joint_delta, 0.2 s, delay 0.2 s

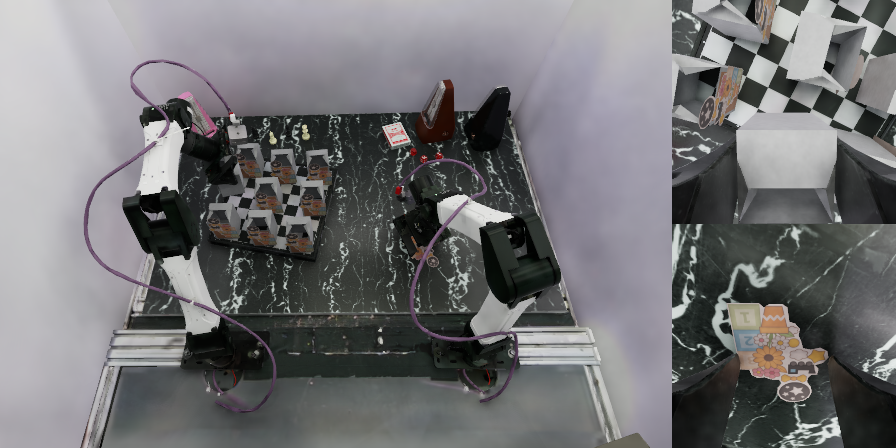R joints 19 99 56 -34 -2 -5, 287 -206 15, 20 9 -97, 41 -91 0, 72. L joints 10 124 123 -82 39 82, 444 298 168, 19 -61 -77, -96 -26 -3, 62. Camera -157 -3 956, 48 3 -88, 0 -100 -3

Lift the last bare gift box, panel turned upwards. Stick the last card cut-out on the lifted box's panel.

R499492500498497500497 L440463588411425536496
